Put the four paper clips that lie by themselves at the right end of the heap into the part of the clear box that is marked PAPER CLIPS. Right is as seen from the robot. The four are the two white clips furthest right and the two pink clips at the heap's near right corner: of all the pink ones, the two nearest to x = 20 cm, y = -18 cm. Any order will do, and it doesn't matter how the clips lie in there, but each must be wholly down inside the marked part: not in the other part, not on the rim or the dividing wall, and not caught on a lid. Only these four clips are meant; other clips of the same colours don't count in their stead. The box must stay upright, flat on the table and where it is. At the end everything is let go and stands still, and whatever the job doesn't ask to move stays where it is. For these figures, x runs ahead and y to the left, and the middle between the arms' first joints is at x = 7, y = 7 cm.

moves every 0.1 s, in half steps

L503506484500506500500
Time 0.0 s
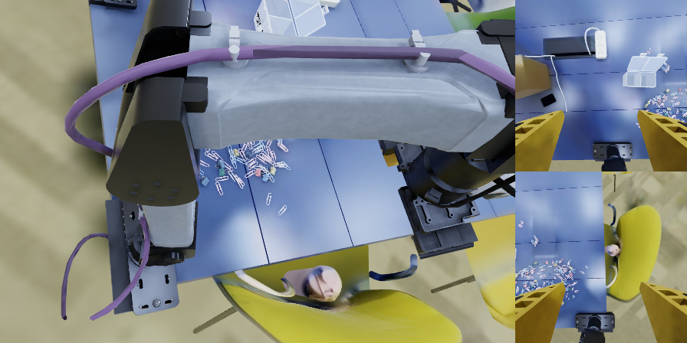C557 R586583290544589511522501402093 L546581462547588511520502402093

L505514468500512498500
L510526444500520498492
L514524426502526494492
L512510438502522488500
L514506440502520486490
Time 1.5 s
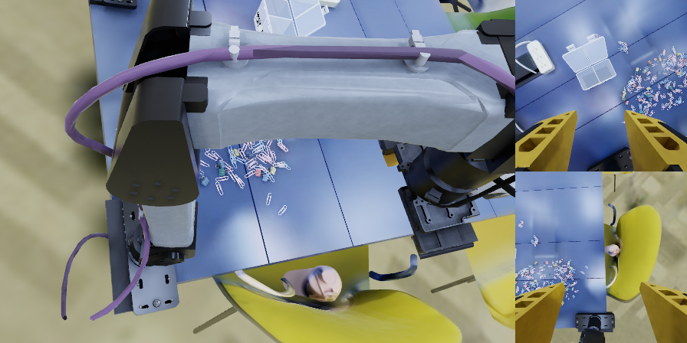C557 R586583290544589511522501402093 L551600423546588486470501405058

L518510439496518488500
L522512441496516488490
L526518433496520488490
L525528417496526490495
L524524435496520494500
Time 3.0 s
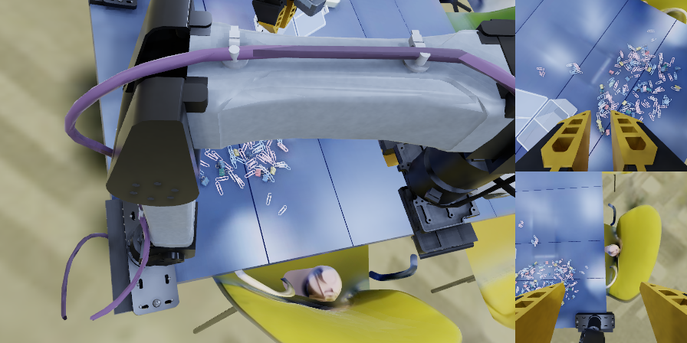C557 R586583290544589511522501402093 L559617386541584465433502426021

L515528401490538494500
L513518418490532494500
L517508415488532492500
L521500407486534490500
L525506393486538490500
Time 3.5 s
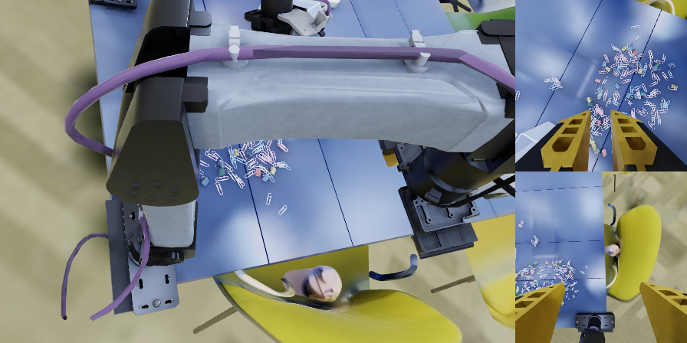C557 R586583290544589511522501402093 L561626373533585458421500439021

L519502409488534492500
L517502411488534492500
L517500407486536492500
L519506393486538492500
L513506412486534494500
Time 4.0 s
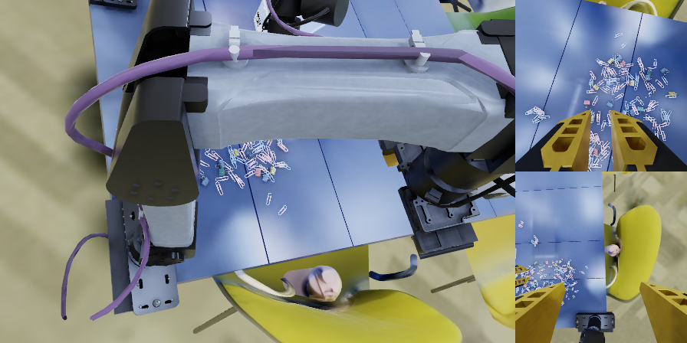C557 R586583290544589511522501402093 L564631358526584451412500453021

L511508412486534494500
L511508408486536494500
L515512393486540494500
L507510410488534496500
L503514414488534496500
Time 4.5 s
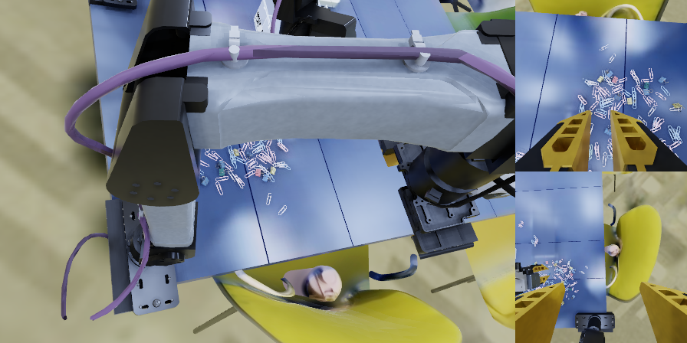C557 R586583290544589511522501402093 L567637345518582446405500469021

L505514412488536498500
L509518400486540498500
L498516424490532500500
L488522434492532504500
L486520436494532506500
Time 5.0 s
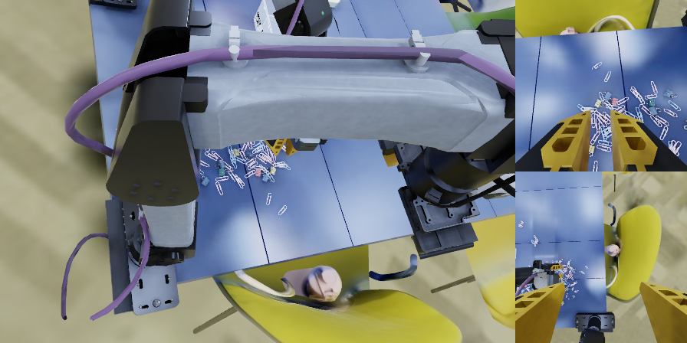C557 R586583290544589511522501402093 L571641331511579440401502483021

L492520430494532504500
L482520451496526506500
L475524461498524510500
L477520465498520510500
L483516463496518508500
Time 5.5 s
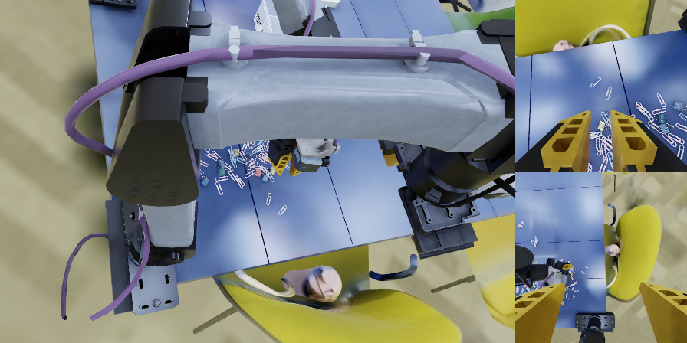C557 R586583290544589511522501402093 L573643323506578438400503493021

L477518469498516510500
L475518473498516510500
L477516473498514508500
L479518475498512508500
L479518473500510508500
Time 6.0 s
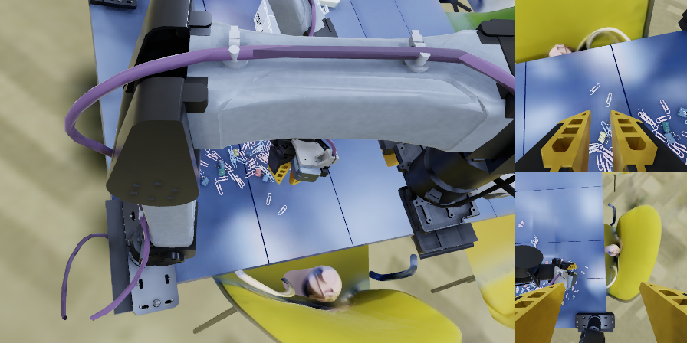C557 R586583290544589511522501402093 L574645319504578437400503496021

L479518475500510510500
L479514481500508510500
L480514489500508510500
L480512493500508510500
L480512493498508508500
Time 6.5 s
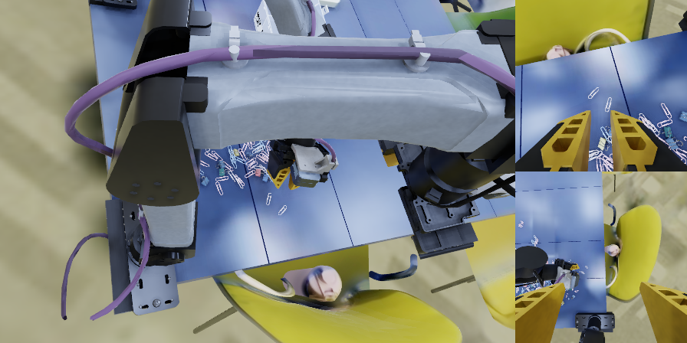C557 R586583290544589511522501402093 L573645317503578437400502497021

L480512493498506508500
L480512493498506508500
L482512493498506508500
L484512495500506506500
L490510496500504504500
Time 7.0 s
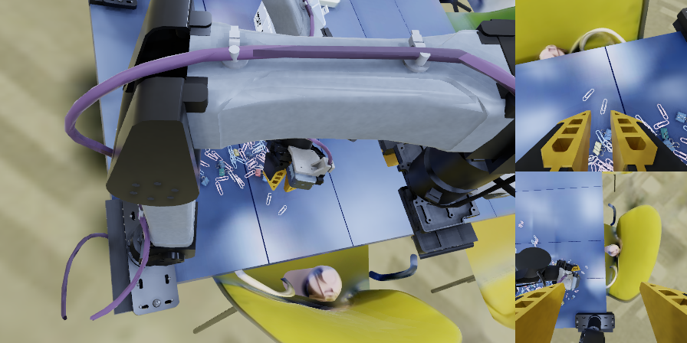C557 R586583290544589511522501402093 L571647316499578437400499500021

L496500498
L502492498
L504490500
L504492500
L504494500
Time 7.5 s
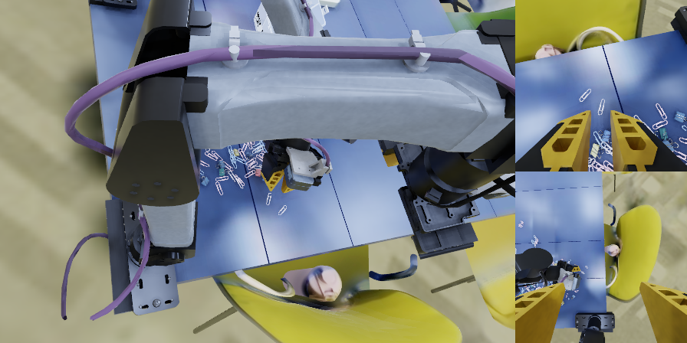C557 R586583290544589511522501402093 L571648316498578437400498501021

L504494500
L504494500
L502496502
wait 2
L500506500
L498516498500502500500
L496524496
L494534494500504500500
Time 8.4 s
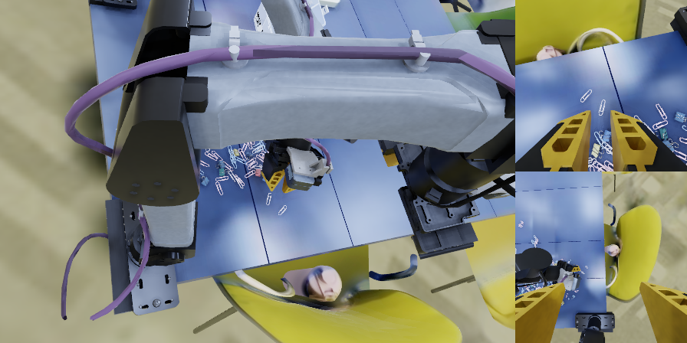C557 R586583290544589511522501402093 L571647316498577437400499501021

L494542494
L494548494500506500500
L494546494
L492546494
L494544494
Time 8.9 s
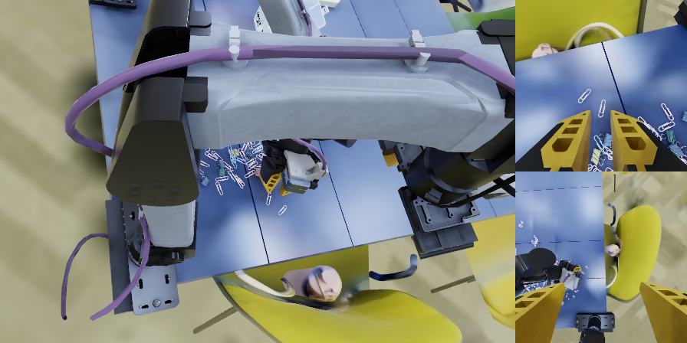C557 R586583290544589511522501402093 L571650316498578437400499503021

L494540492
L494544494
L492546494
L492542496
L492536496
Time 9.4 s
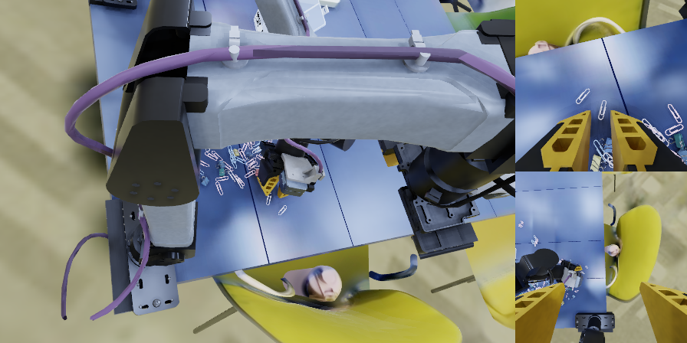C557 R586583290544589511522501402093 L571653315498578437400499503021

L492532496
L494530494
L492530496
L492526496
L494516498
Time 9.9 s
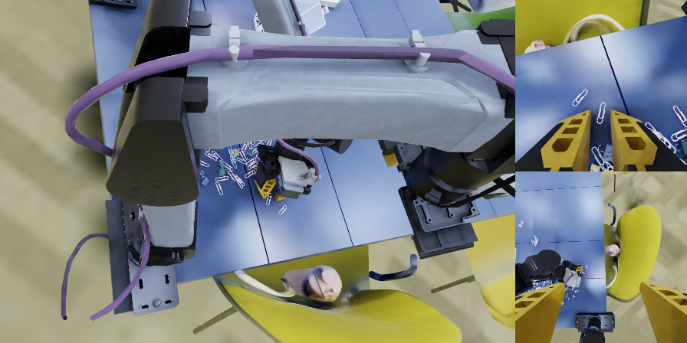C557 R586583290544589511522501402093 L570655315497577436400500504021

L496512500
L496512502
L496512504
L496512504
L496512506
L496512506
L496512506
L496512504
L496512506
L496512506
L496512504504500504486
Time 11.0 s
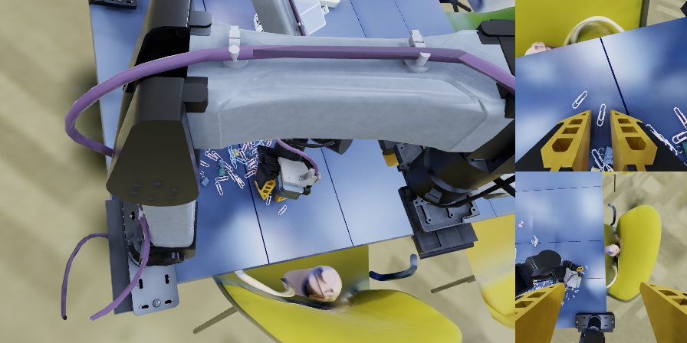C557 R586583290544589511522501402093 L571655314498576435400500504017

L496512504504500504486
L496510506504500504494
L496506508
L496506508506498504500
L498506506
L498506506504498502508
L498506506
L500498502
L500490498506498504500
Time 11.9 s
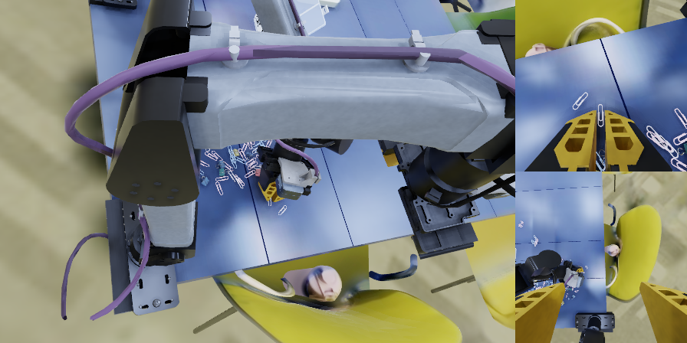C557 R586583290544589511522501402093 L571655314497576435400500504006

L502474496
L502460498
L502442500
L504426502
L508420498
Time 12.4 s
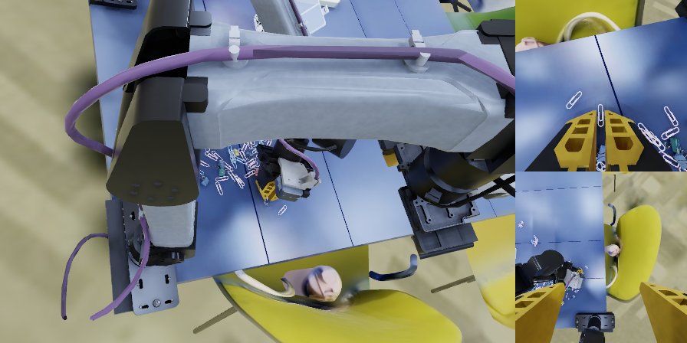C557 R586583290544589511522501402093 L568654314493579439400494505006

L516416495494498492500
L520422491492498490500
L522424489490498488500
L522428489490498486500
L522432489490496488500
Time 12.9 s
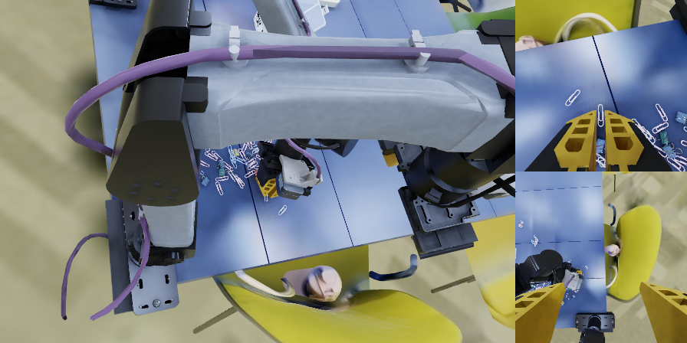C557 R586583290544589511522501402093 L568653315491580441400493505006

L524432489490496486500
L524432489490496486500
L522432487490498486500
L520436489490498488500
L516444491492498490500
L510456498494498494500
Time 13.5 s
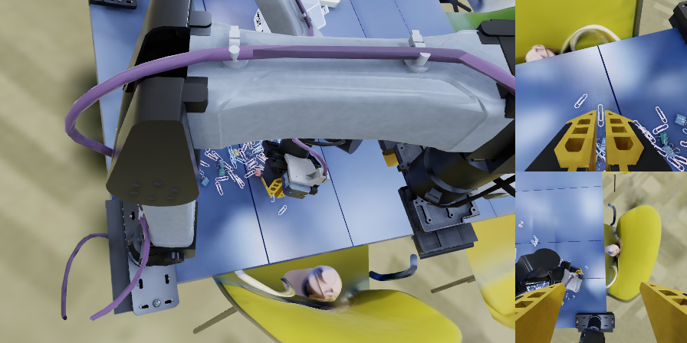C557 R586583290544589511522501402093 L570648314495579439400497504006

L506464498494498494500
L504476500
L502490500
L502510502
L500522502
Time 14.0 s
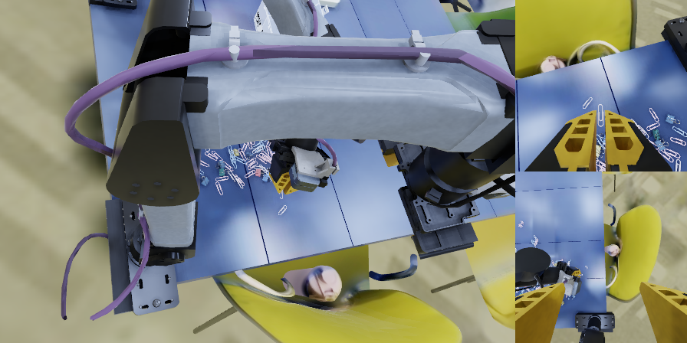C557 R586583290544589511522501402093 L570642313497577436400500504006

L498522502
L498520500
L500514500
L504508498
L502508498
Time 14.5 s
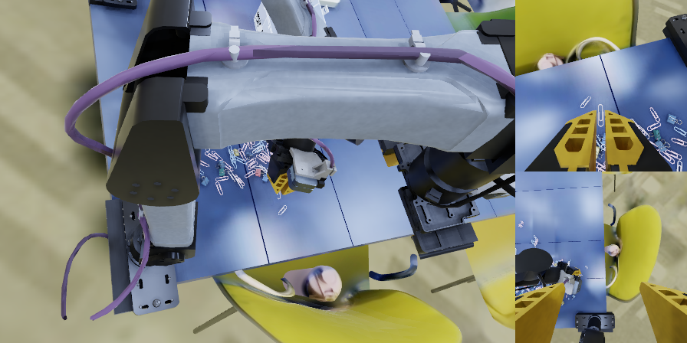C557 R586583290544589511522501402093 L570643313497577437400499504006

L500508498
L500508500
L500508502
L500510502
L499504516506500502500
L499498532508500502500
L500490558514498502500
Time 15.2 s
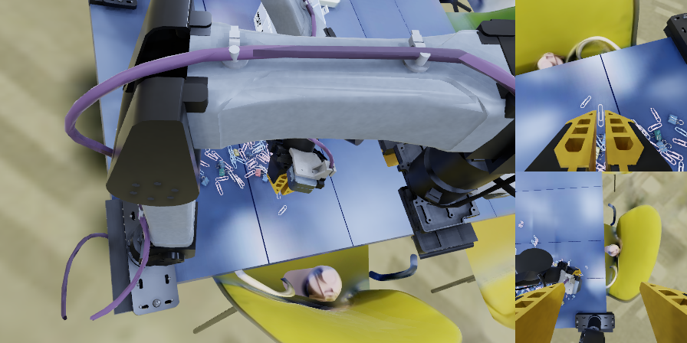C557 R586583290544589511522501402093 L570645314497578438400498503006

L501476584520496501500
L504458574516498497500
L507436578514498494500
L503434582514500494500
L495446594520500497500
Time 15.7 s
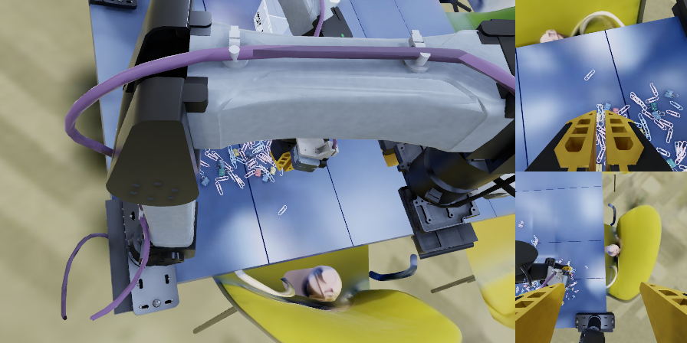C557 R586583290544589511522501402093 L572642327499584445400498499006

L497452604522500499500
L498458608524500499500
L494462612526500501500
L489466582520502501500
L489466582520504501500
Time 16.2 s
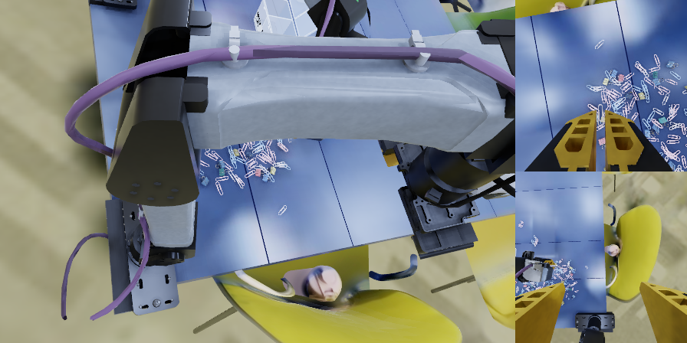C557 R586583290544589511522501402093 L575638343502589454400499494006

L487468588522504501500
L487466604524502503500
L487466584518502501500
L489464586520502501500
L485466591522502503500
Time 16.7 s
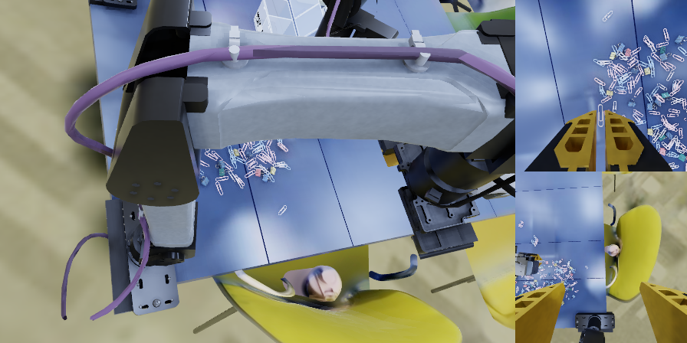C557 R586583290544589511522501402093 L577636357503593463400500492006

L485466605524502505500
L483468585520502505500
L483466591520502505500
L479468593522504505500
L477466605524502505500
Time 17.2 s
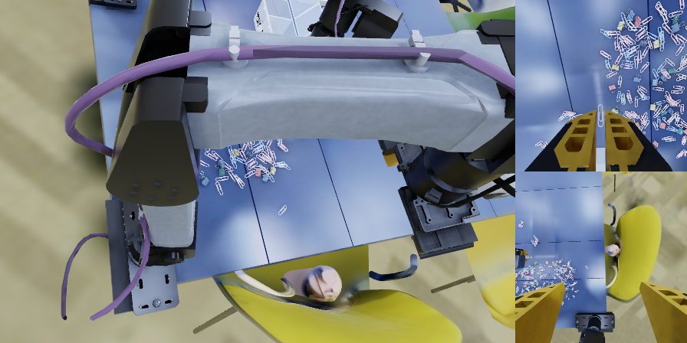C557 R586583290544589511522501402093 L579633371503596473401500489006

L477468583520504505500
L475470587520502505500
L473474591522504507500
L471474605524502509500
L472476617526500509500
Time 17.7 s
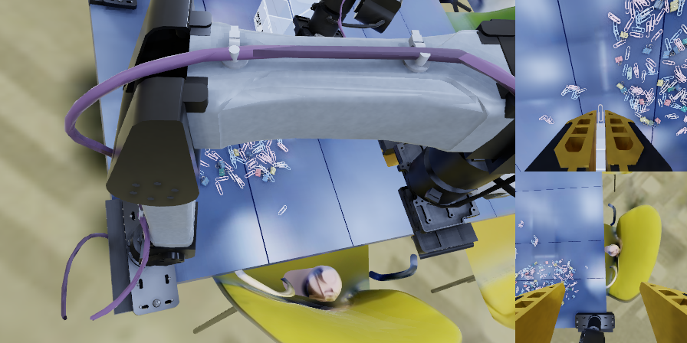C557 R586583290544589511522501402093 L580632386504598483401501485006

L468478619526500509500
L463480607526502509500
L463482597524504509500
L463484585522506509500
L463484579520506509500
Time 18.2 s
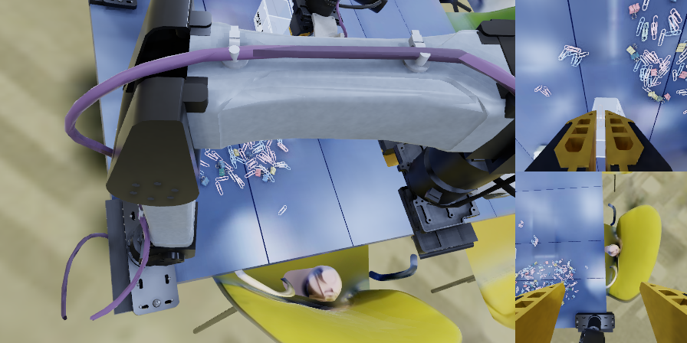C557 R586583290544589511522501402093 L580633403502600495402501482006

L464482559514506510500
L464480549510506508500
L463480545508506508500
L465480543506506508500
L471480539506506506500
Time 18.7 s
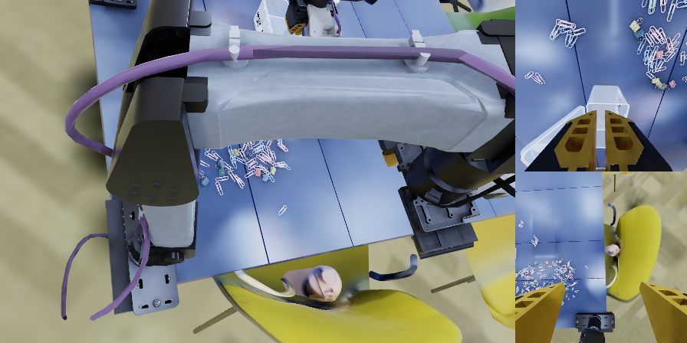C557 R586583290544589511522501402093 L578633410501600498402500481006

L473480535504508506500
L473482531504508504500
L475482531504508504500
L477480531504506502500
L481480525502506502500
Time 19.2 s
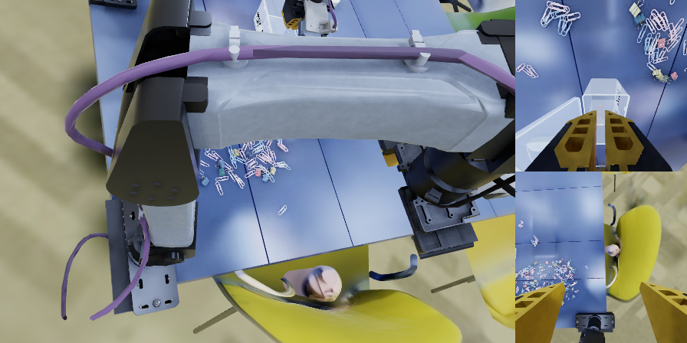C557 R586583290544589511522501402093 L576634414499600499402499482006

L483478519502506502500
L484478513502506500500
L484478511502506500500
L482478511502506502500
L482478511502506502500
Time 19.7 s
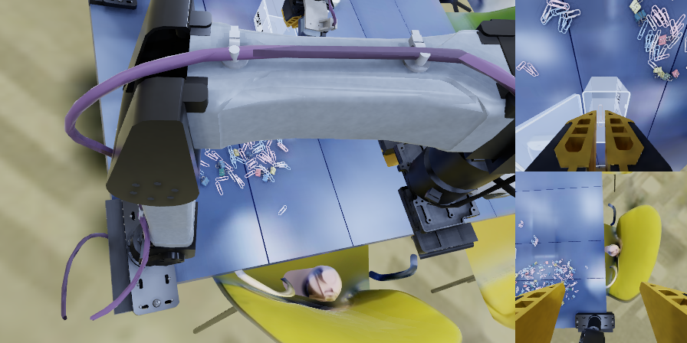C557 R586583290544589511522501402093 L576633415500600499401500483006

L482480511
L482488509
L482496507504502506500
L486504504502500508500
L490504502
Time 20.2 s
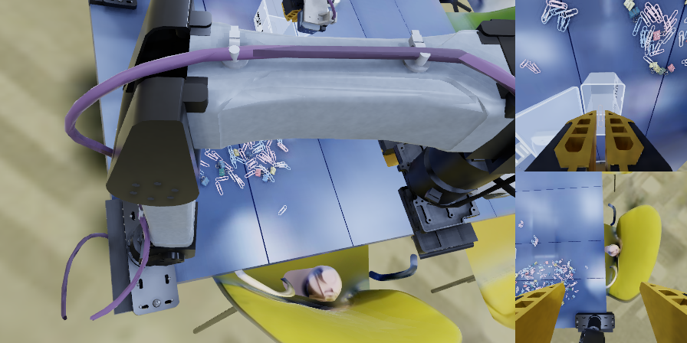C557 R586583290544589511522501402093 L575631416500600500401500485006

L494504500
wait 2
L502504500
L502504500
L502504498
L502504498
L502504498
L502504498
L502502498
L502502498
L502514500
L502526502
L502538500
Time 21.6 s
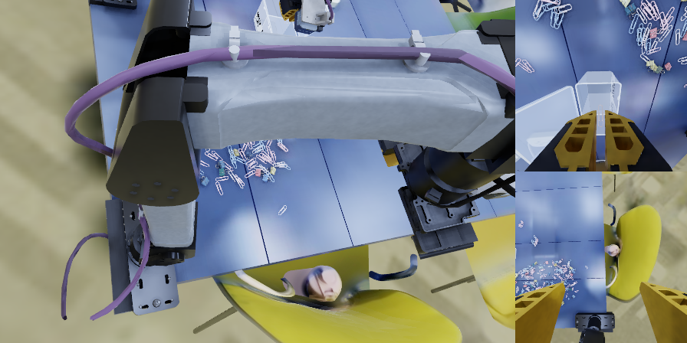C557 R586583290544589511522501402093 L573632416497600501401497485007

L506544500
L514540498
L518536497498500492500
L518534497498500492500
L518532497500500494500
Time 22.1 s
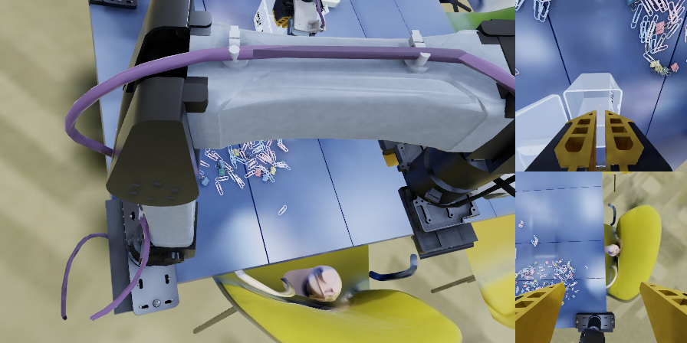C557 R586583290544589511522501402093 L572638417496600501401496485006

L518528495500500494500
L518530495
L514536498
L512532498
L512526498
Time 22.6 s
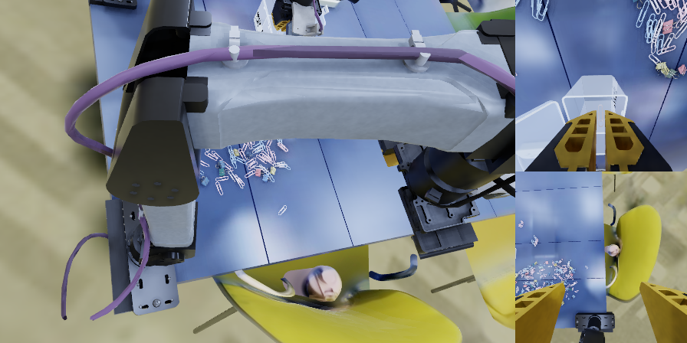C557 R586583290544589511522501402093 L573640417498600500401498485006

L512520498
L512518498
L510518498
L510518498
L508516498
